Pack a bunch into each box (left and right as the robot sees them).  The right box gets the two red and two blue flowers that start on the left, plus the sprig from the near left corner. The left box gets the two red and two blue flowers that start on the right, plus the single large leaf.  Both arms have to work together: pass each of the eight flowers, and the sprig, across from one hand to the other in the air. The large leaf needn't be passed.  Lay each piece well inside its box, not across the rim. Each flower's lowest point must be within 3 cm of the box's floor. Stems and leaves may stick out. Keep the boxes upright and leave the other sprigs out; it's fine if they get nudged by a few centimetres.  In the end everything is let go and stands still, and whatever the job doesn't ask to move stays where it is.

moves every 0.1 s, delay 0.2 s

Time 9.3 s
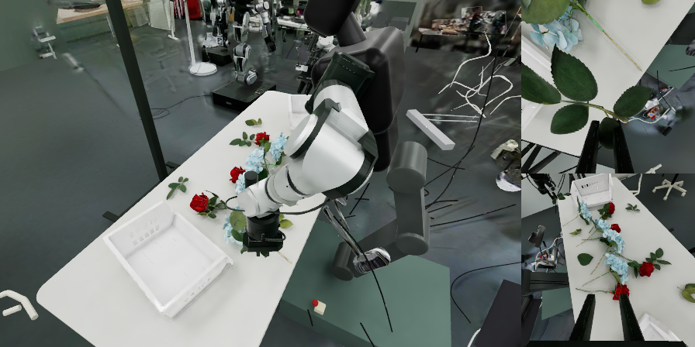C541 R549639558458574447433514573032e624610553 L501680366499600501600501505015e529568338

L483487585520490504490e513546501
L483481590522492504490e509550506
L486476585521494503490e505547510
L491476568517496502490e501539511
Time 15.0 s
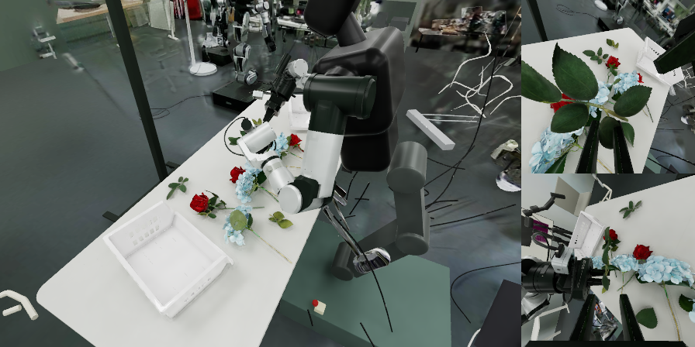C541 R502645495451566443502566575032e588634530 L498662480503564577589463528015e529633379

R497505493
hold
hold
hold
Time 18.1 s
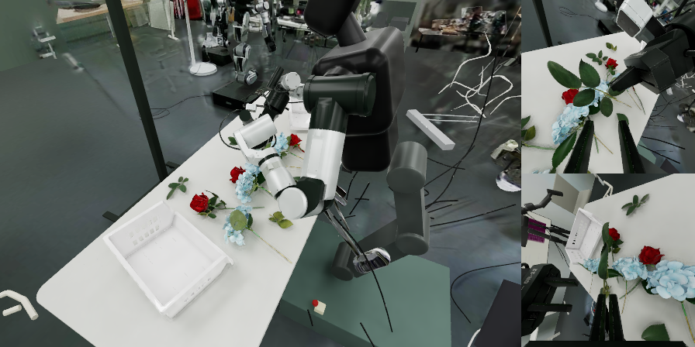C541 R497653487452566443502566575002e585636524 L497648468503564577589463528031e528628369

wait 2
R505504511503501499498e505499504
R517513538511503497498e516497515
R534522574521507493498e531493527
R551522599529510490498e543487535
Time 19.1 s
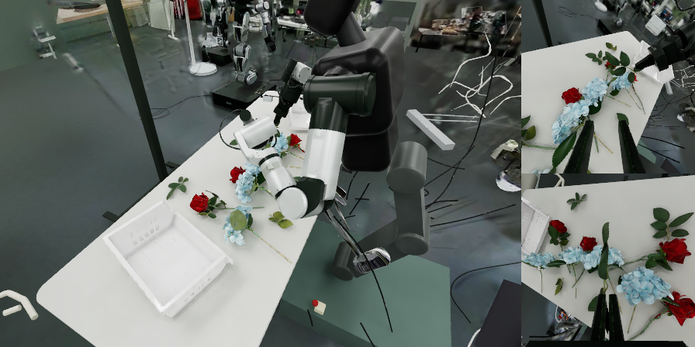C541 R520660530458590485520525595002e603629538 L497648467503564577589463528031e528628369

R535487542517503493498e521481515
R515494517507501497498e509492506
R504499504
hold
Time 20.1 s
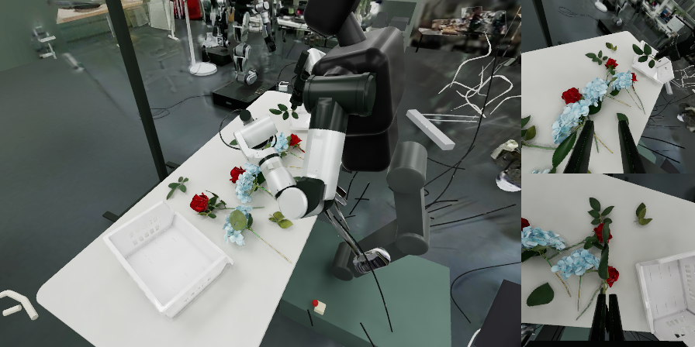C541 R541657560475594522530486594002e617619548 L497648467503564577589463528031e528628369

R623510604529523466498e532468509
R613491585526517469498e525470508
R575486552517510479498e516479505
R531492520507504491498e506491502
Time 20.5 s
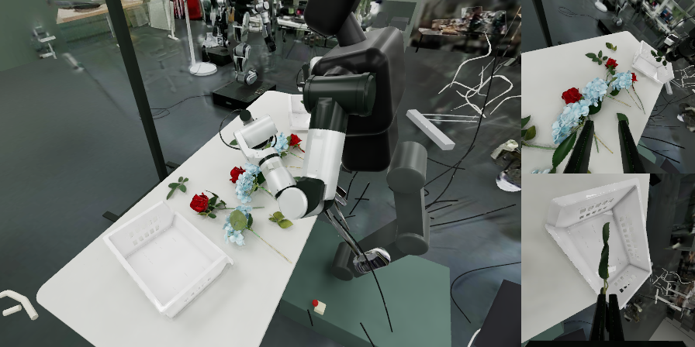C541 R582664600524579556542439568002e628609552 L497648467503564577589463528031e528628369

R506498504
hold
hold
hold
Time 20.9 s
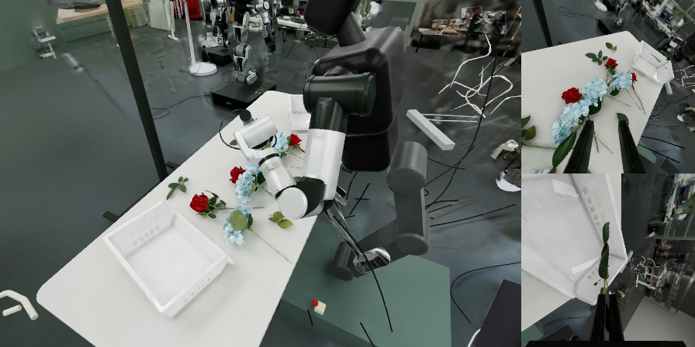C541 R595661609538569562537428558002e631605553 L497648467503564577589463528031e528628369

R501505502e499502499
R503520504500502501498e497510496
R505540505500504502498e492520491
R506555503500503502498e488527487
R505563498e485530484
R504565493e482530483
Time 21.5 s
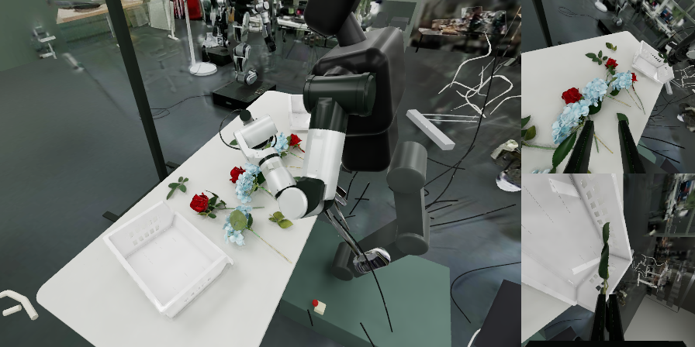C541 R598672611539569562539427556002e629610550 L497648467503564577589463528031e528628369

R501560488498498499498e481527484
R498548487498497499498e483521487
R496530490499497499498e488513492
R497512495e494506497
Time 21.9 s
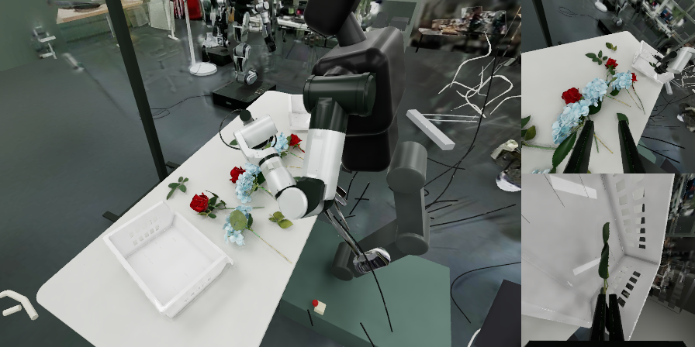C541 R600696609539569562538427557002e623620544 L497648467503564577589463528031e528628369

R497503499
R498501500
R497501500
R497501499
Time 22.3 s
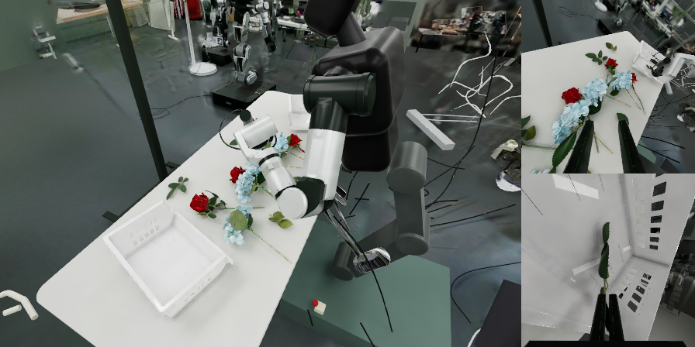C541 R600701608538568562536427558002e621622543 L497648467503564577589463528031e528628369

R498501499
hold
hold
R499499499500500501530
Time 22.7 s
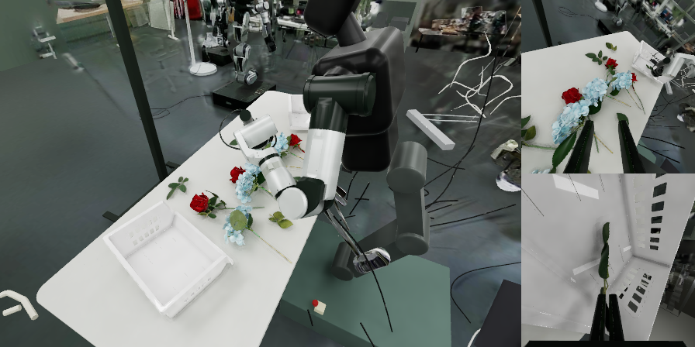C541 R599701607538569562536427558002e620623543 L497648467503564577589463528031e528628369

R498498498500500501530
R496488492500501500522
R494478487500501499505
R496465492
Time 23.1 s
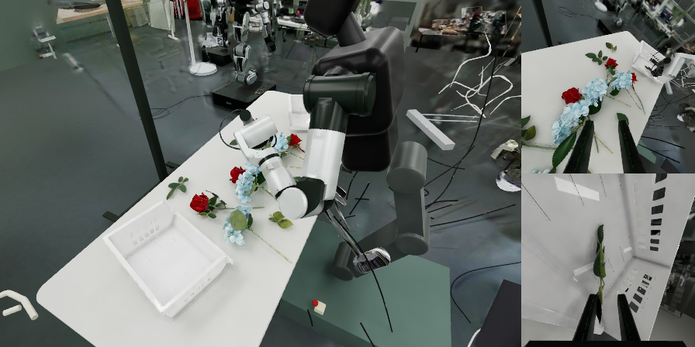C541 R598700606537569562537428558029e621622543 L497648467503564577589463528031e528628369

R501456499
R504452503
R504452502
R503452502
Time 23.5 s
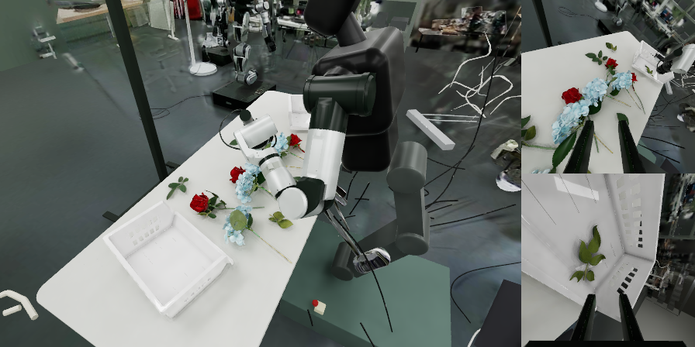C541 R596686603538569562537428558031e626618545 L497648467503564577589463528031e528628369

R502452503
R502471503
R502490502
R503500500
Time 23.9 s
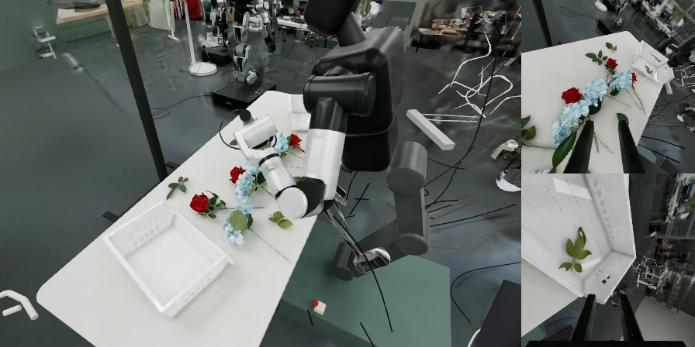C541 R596668604538569562537428558031e632610548 L497648467503564577589463528031e528628369

hold
hold
L498506496498498499500e502499497
L495522483494493498500e510495489
L492543464488486497500e521490479
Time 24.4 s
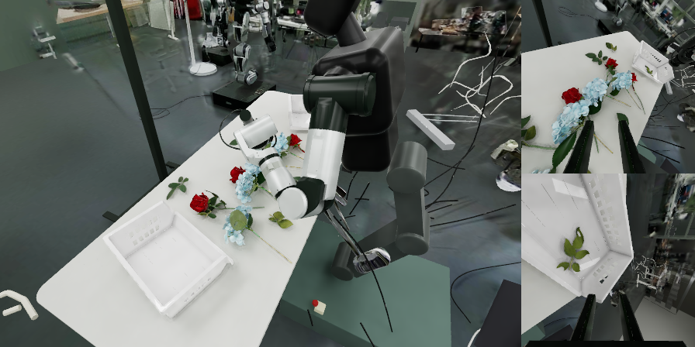C541 R597667604538569562537428558031e632609549 L497648467503565576588463528031e529627368

L494561443483481495500e530484471
L500569425479480495500e536476466
L510570410476480496500e538469465
L521564402475482498500e538464467
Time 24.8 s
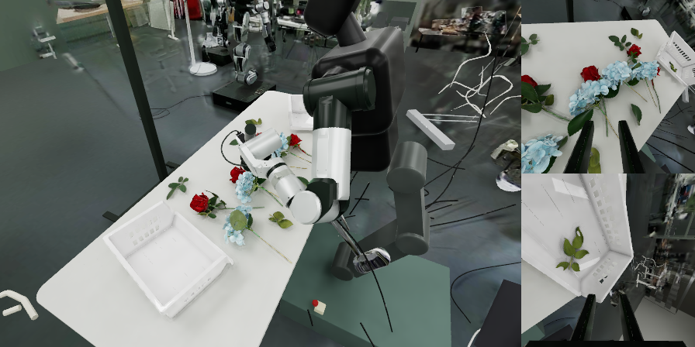C541 R597666604538569562537427558031e632609549 L494666450491577563578467552031e537622360

L531554400476486498500e536460471
L536541406478489498500e531460477
L537528418481493498500e525463482
L532517438486496498500e518470488
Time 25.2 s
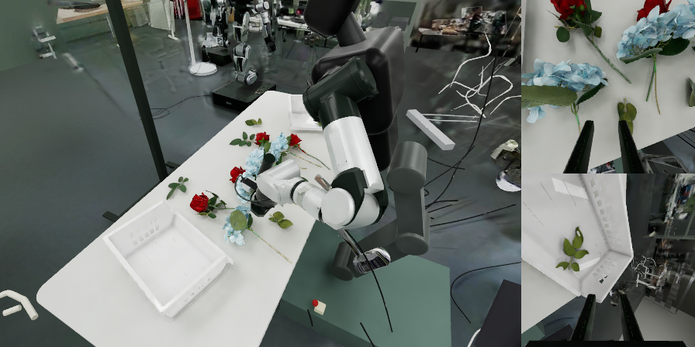C541 R597666604538569562537427558031e632609549 L503689412481593530562488578031e551608348

L521509462492498498500e510481493
L509504485497499499500e504492497
L502502496
hold
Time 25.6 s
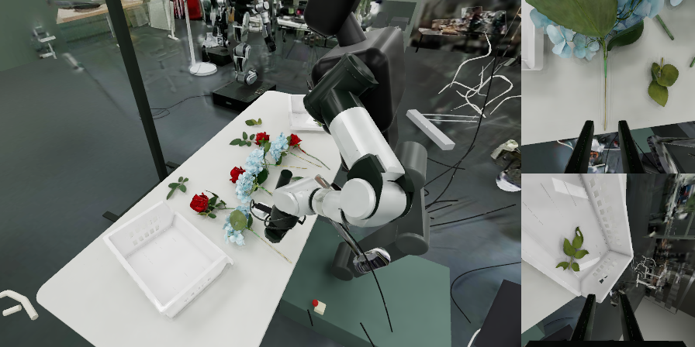C541 R597666604538569562537427558031e632609549 L513695391482597513557499582031e558598343

hold
hold
hold
hold
L499506499e499504502
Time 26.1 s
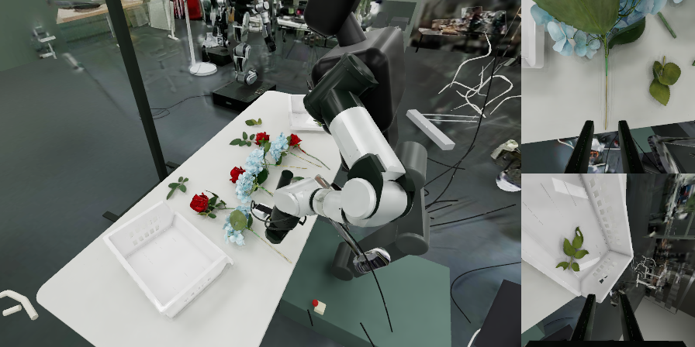C541 R597666604538569562537427558031e632609549 L513695390482597513557500582031e558598343

L496521499e496515506
L492537502e493527512
L492545505500502500500e490533516
L494542508e489530516
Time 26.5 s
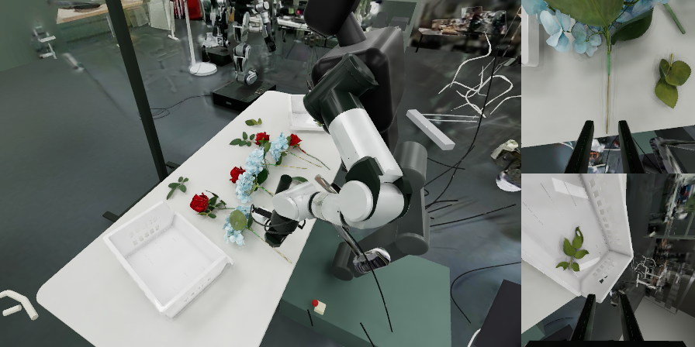C541 R597666604538569562537427558031e632609549 L513701390482598513557500582031e557601344

L496528507e492520512
L498512504e496509506
L498503502
hold
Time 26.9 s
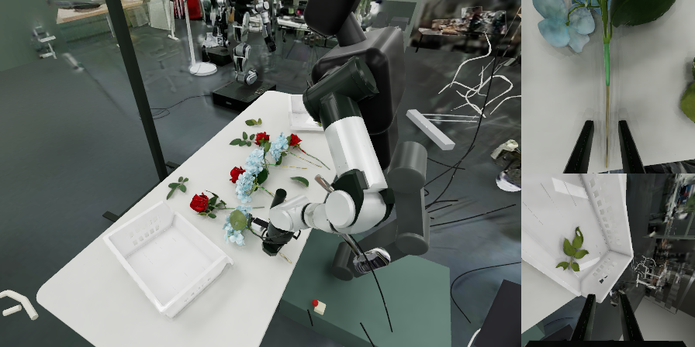C541 R597666604538569562537427558031e632609549 L511715391482598513558500581031e554611349

hold
hold
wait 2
L500500501500501500469
L500500500500501500469
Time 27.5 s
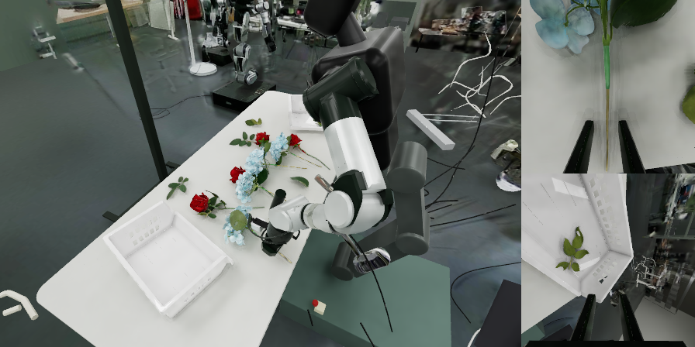C541 R597666604538569562537427558031e632609549 L510716392482598513558500581031e553611350

L500500500500501500482
hold
hold
hold
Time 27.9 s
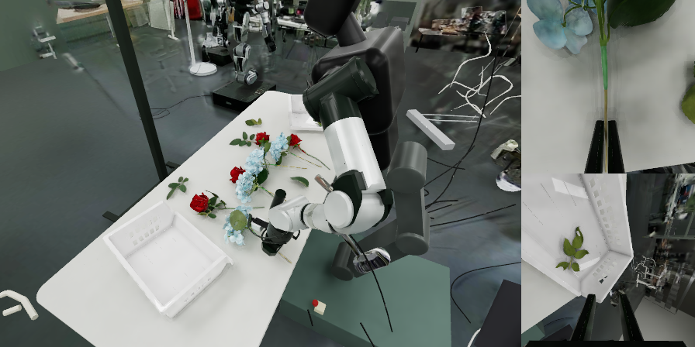C541 R597666604538569562537427558031e632609549 L510716392482598513559500581003e553611350

L500493500
L500488500
L500475500
L501466500
L500458500
L501454500
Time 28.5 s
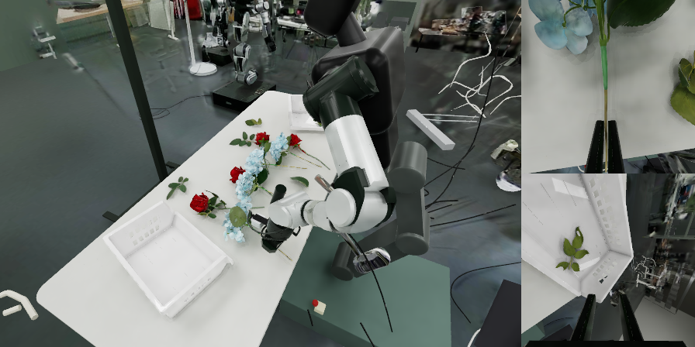C541 R597666604538569562537427558031e632609549 L510709392482598513560500580003e553607347

L500452501
L501451501
L500470500
L500491500
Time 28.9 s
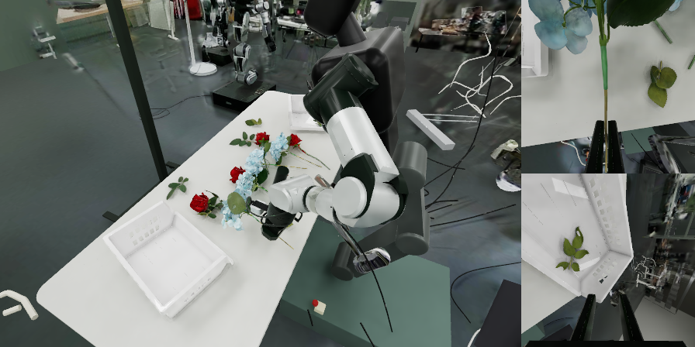C541 R597666604538569562537427558031e632609549 L510691392482598513559500581003e553596342

hold
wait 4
L499500502501499500498e501502501
L494502507502497500498e499507502
L487504515504495501498e495516505
